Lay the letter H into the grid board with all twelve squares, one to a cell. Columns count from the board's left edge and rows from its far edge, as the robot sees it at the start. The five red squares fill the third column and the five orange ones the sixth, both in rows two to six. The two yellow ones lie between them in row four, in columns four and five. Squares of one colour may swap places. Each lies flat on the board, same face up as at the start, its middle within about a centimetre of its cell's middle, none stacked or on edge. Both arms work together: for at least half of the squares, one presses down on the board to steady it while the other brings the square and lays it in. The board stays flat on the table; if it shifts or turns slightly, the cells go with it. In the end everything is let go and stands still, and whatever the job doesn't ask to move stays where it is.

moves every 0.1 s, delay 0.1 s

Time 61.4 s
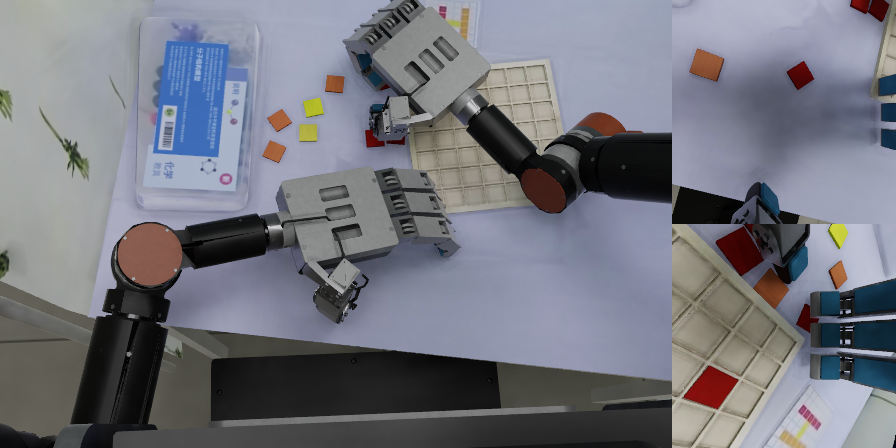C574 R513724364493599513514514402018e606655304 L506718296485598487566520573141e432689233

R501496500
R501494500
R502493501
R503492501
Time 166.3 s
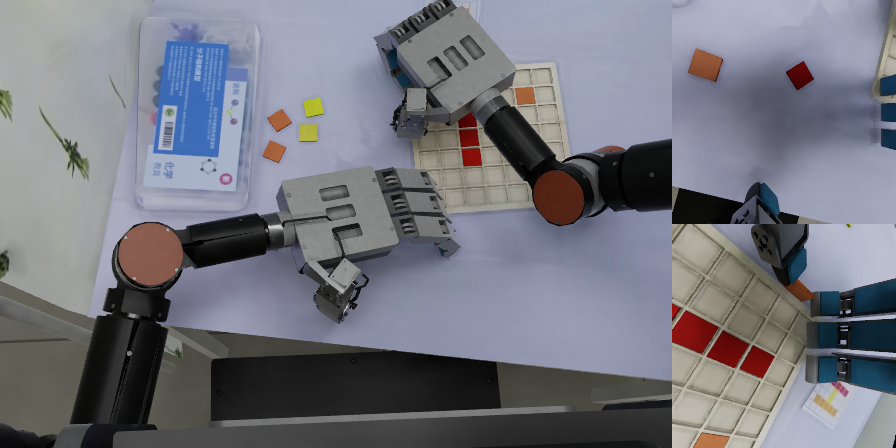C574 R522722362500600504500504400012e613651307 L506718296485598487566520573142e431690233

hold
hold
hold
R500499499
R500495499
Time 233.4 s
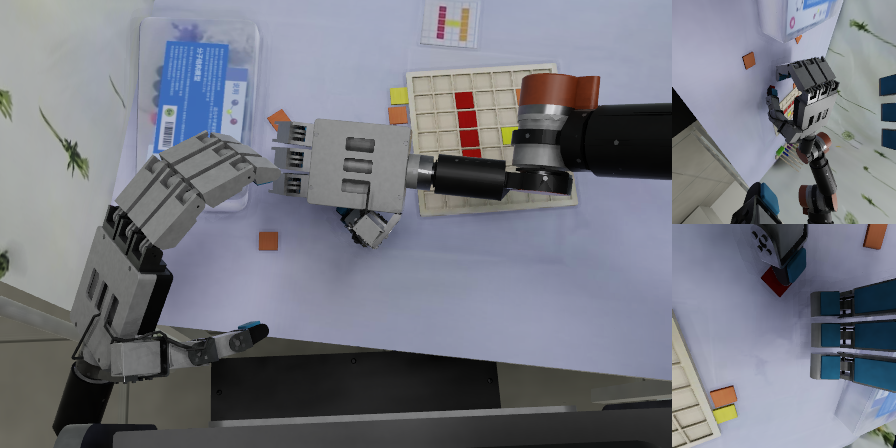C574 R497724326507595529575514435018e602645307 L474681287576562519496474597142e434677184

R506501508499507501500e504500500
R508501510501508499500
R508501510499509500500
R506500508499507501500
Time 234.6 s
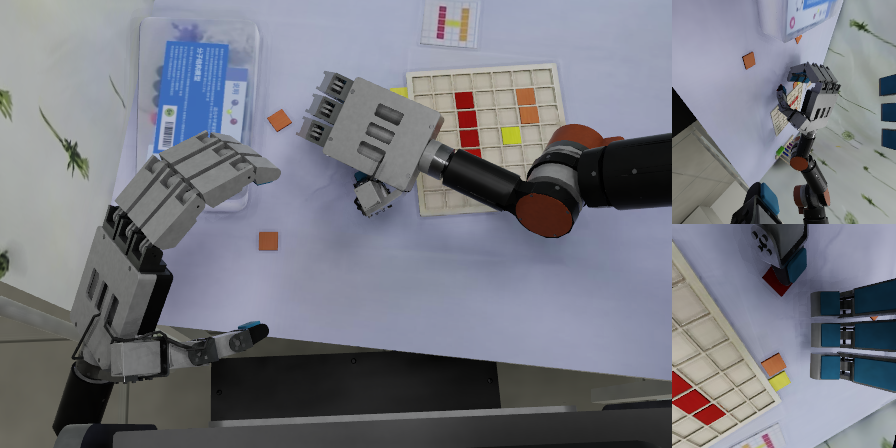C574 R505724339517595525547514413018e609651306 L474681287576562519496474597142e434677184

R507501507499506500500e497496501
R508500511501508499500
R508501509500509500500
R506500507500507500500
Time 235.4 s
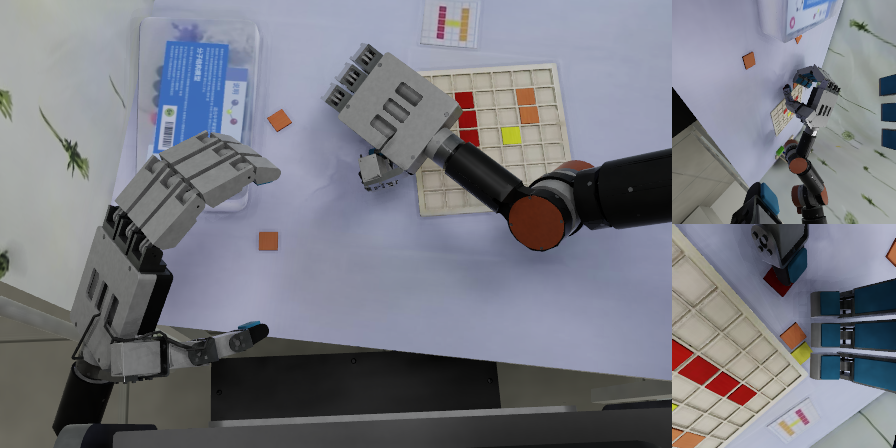C574 R511724347522595520526514404018e609653305 L474681287576562519496474597142e434677184

R505501507500505501500e496497501
R507500510500506500500e496496501
R508500510500506499500
R505500506500504500500
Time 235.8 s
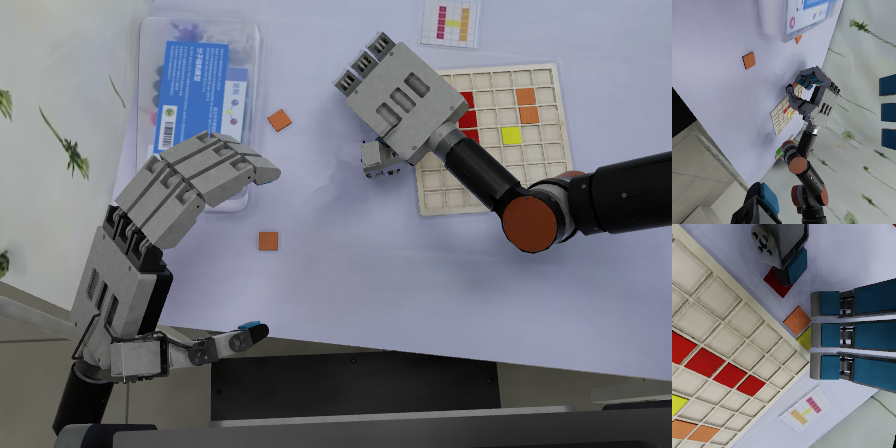C574 R514724352524596517515514402017e607653305 L474681287576562519496474597142e434677184

R505500507
R507500510
R508500511
R505500506
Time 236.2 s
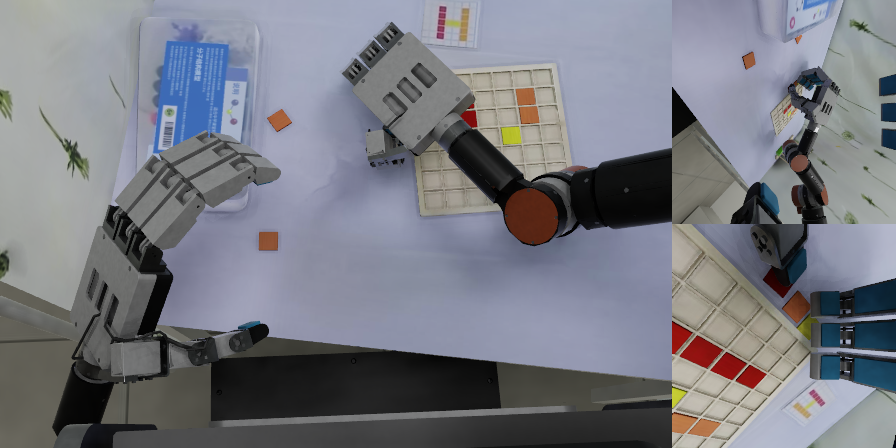C574 R516724355524596517514514402017e608653305 L474681287576562519496474597142e434677184

R502500502
R501500501
R500496501e499492503
R500494500e499490503
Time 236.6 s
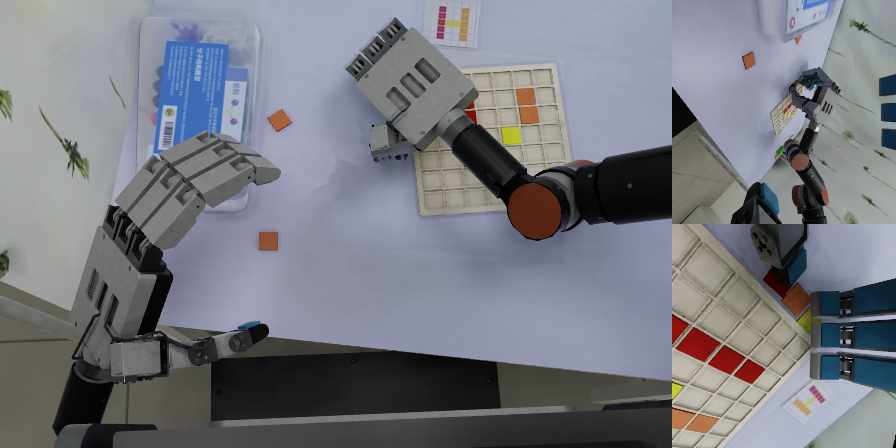C574 R517724356524596517514514402018e608652306 L474681287576562519496474597142e434677184

R497492497500499500511
R493491495500500500511
R492490495500500500505
R493493495
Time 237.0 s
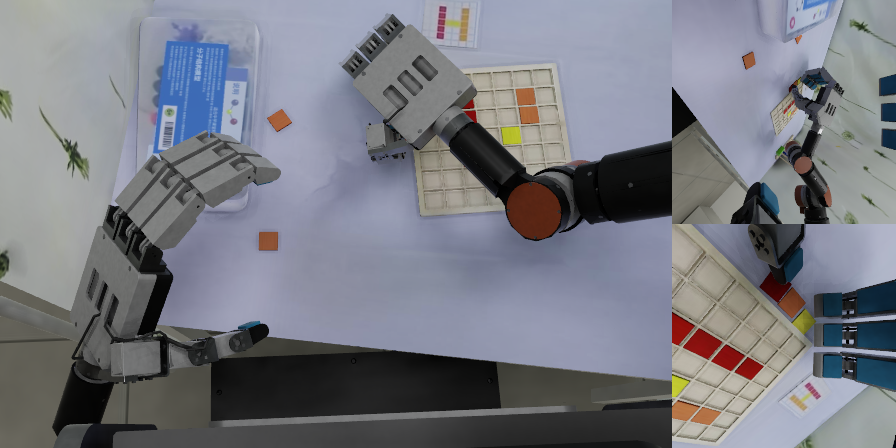C574 R515720354524596517515513402026e607649307 L474681287576562519496474597142e434677184

R496491499500500500540
R497487500500500500540
R497486500500500501540
R498492500500500501540
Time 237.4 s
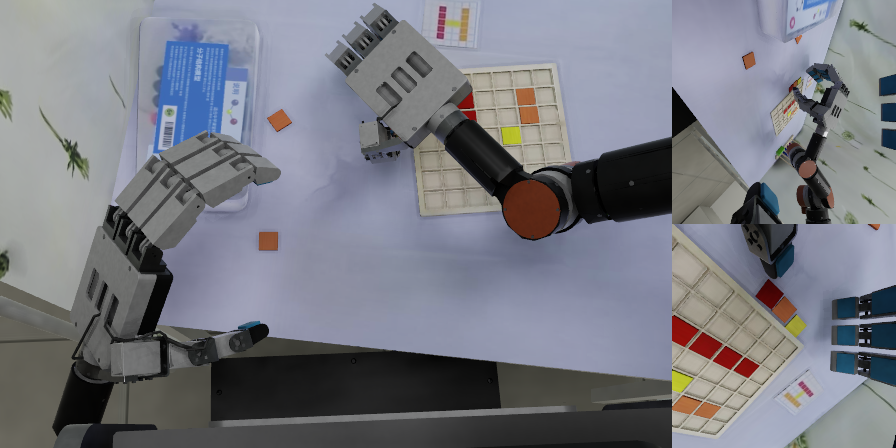C574 R513716353524596517515513402071e607647307 L474681287576562519496474597142e434677184

R500498500500500500531
R501500500500500500514
R500500501500500500505
hold
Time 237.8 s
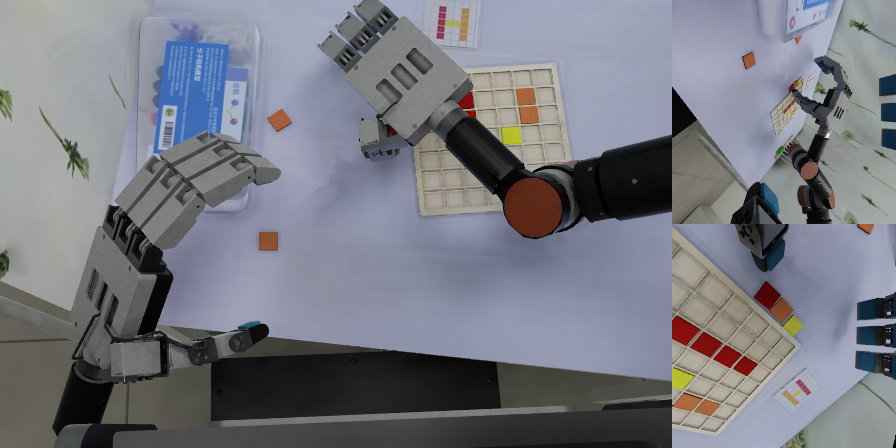C574 R513715353524596517515513402108e607646307 L474681287576562519496474597142e434677184

hold
hold
R483506468497493500500e496505498
R449513395489478501500e487515492
R435507345483468503500e482522488
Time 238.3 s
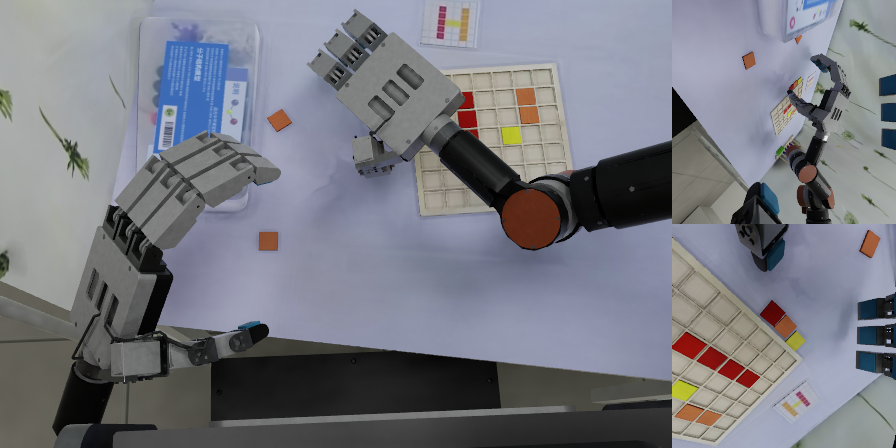C574 R507716340522596515524509403109e606648307 L474681287576562519496474597142e434677184

R455496374487475504500e485518490
R484495447495490502500e493507495
R498500491
hold
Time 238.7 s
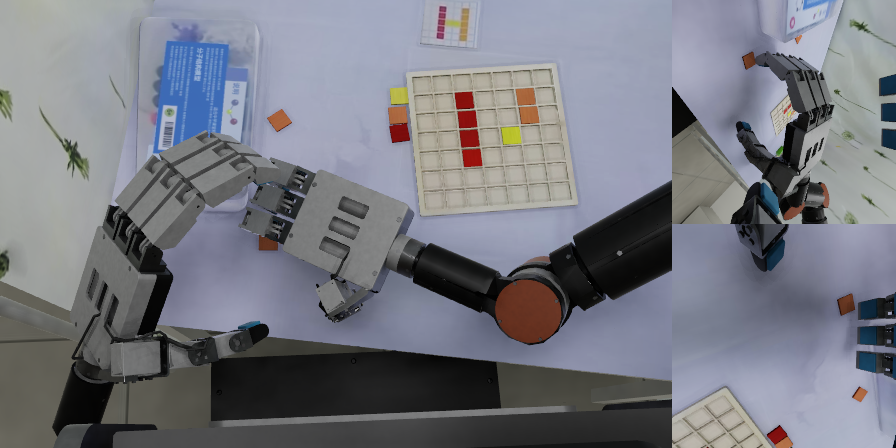C574 R494716300517598506550497414109e601654303 L474681287576562519496474597142e434677184

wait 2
R503505499
R506510498
R505507499
R502505500
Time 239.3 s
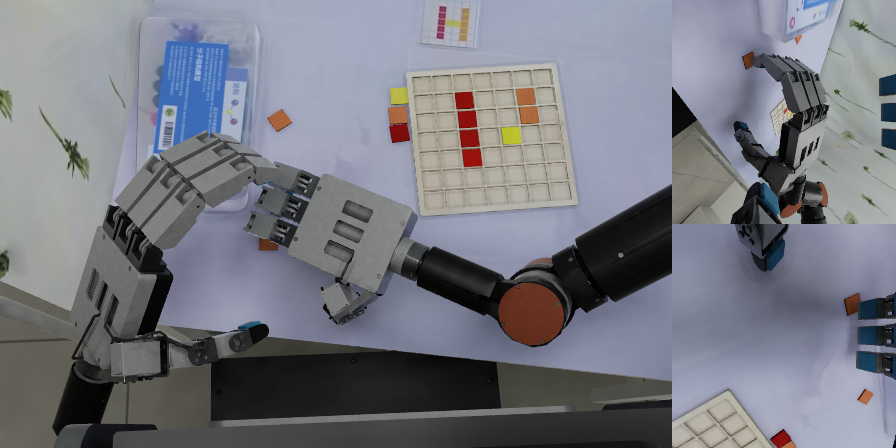C574 R495719299517598506550497414109e602655303 L474681287576562519496474597142e434677184

R500506500
R500504499
Re503507497
R504501504e508506499
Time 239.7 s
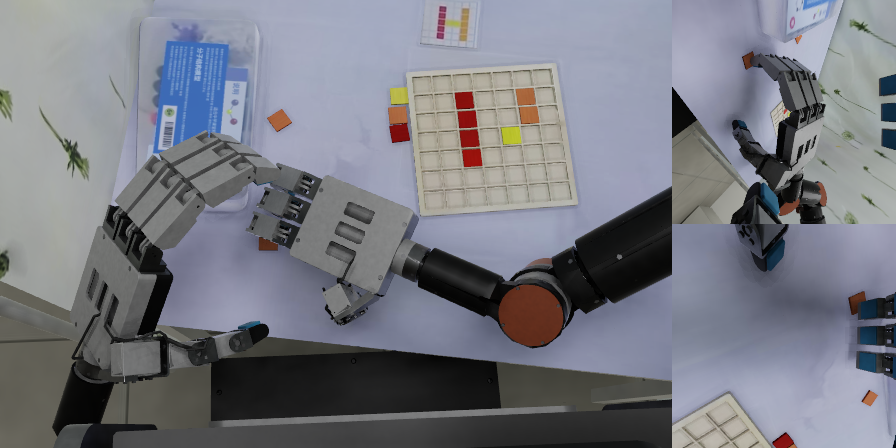C574 R495720299517598507551497414109e603656303 L474681287576562519496474597142e434677184

R507501508
R509501510
R510501510
R510500511
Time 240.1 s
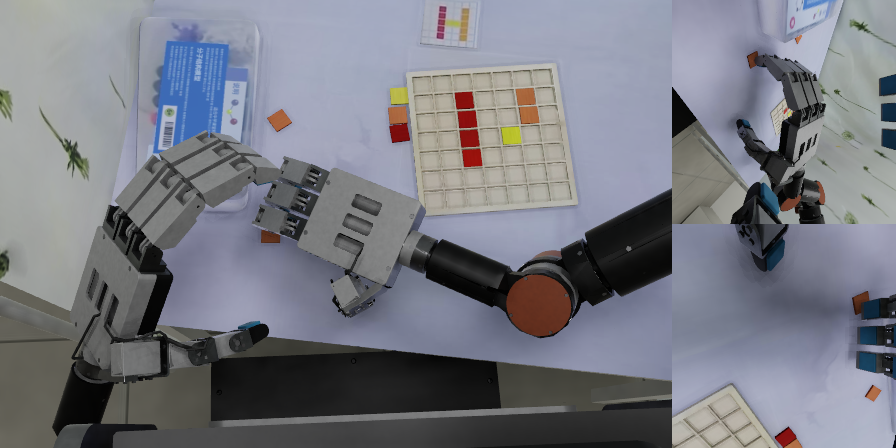C574 R498720303516598506551497414111e607656303 L474681287576562519496474597142e434677184

R510500511
R506501507
R506501507
R509500509
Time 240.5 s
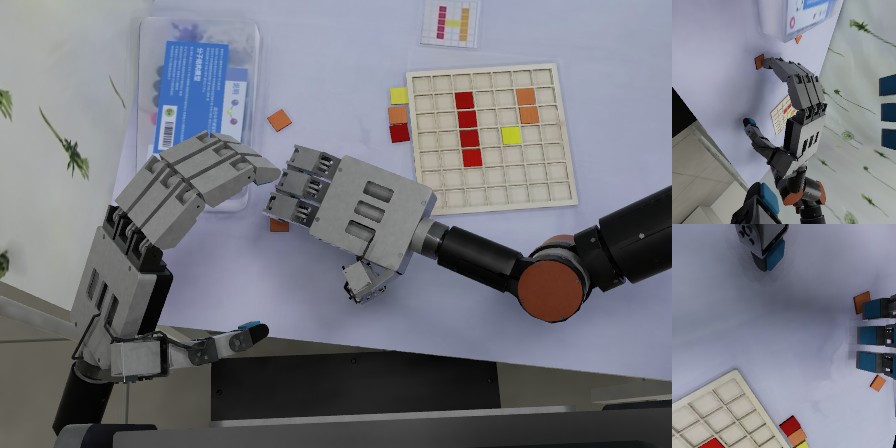C574 R501720306516598506551497414111e610655304 L474681287576562519496474597142e434677184

R510500511
R510500511
R510500511
R508501509
